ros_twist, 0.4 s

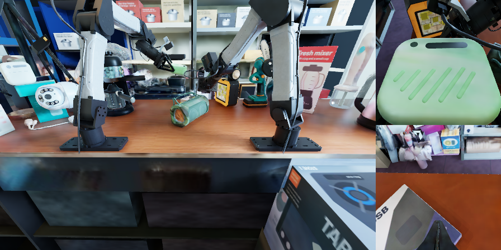R 428 -75 82, 78 24 -58, 16 -97 -19, 0. L 413 88 210, 10 -80 -59, -99 -7 -7, 90. Camera -418 -10 279, 90 2 -43, 2 -100 -1

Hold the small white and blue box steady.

right_twist: {linear: {x: 0.000, y: 0.000, z: 0.000}, angular: {x: 0.00, y: 0.00, z: 0.00}}
right_gripper: {position: 0.000}
left_twist: {linear: {x: 0.001, y: 0.000, z: -0.001}, angular: {x: 0.00, y: 0.00, z: 0.00}}
left_gripper: {position: 0.050}
